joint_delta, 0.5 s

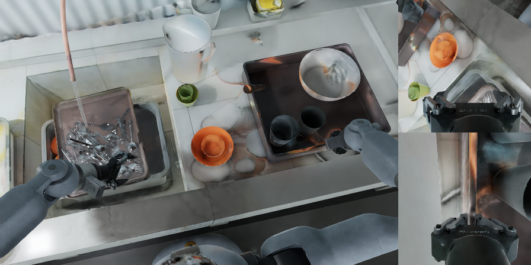R joints -86 -17 4 86 12 2 -33, 338 -677 82, 22 -16 -96, 97 -8 23, 14. L joints 117 25 -68 -120 -19 -6 40, 408 119 249, 19 -54 -82, -62 58 -53, 90. Camera 75 -30 1253, 37 -10 -92, -27 -96 0

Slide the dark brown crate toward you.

R521483456514512504522533 L500500500500500500500501
